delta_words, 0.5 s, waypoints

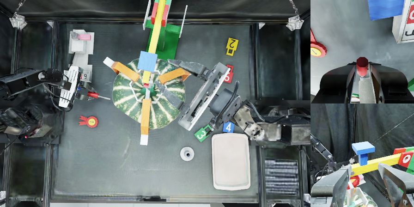R 22 427 102, -84 -5 54, 54 -12 83, 46. L -249 798 106, 44 89 -13, 23 2 97, 18. Camera 853, 0 100 9, 100 0 0

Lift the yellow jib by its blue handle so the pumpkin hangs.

R left 31 down 4 away 21 tipnear 1 tipright 1 open 1 L left 3 up 65 away 100 tipaway 21 ccw 6 tipleft 1 close 15
